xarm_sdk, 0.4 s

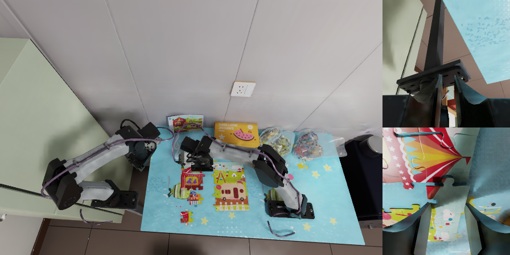R 185 -25 22, 1 3 -100, 100 6 2, 44. L 127 284 116, 0 0 -100, -47 -88 0, 16. Camera -126 46 1001, 47 2 -88, 6 -100 1
right.set_servo_cartesian([184.5, -24.5, 22.3, 179.1, -1.5, 93.4])
right.set_gripper_position(434)
left.set_servo_cartesian([127.3, 283.6, 115.6, 179.8, 0.2, -27.8])
left.set_gripper_position(158)

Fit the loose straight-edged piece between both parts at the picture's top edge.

right.set_servo_cartesian([184.9, -26.9, 20.8, 179.5, -0.9, 93.5])
right.set_gripper_position(0)
left.set_servo_cartesian([127.2, 283.8, 115.5, 179.9, 0.2, -27.8])
left.set_gripper_position(152)
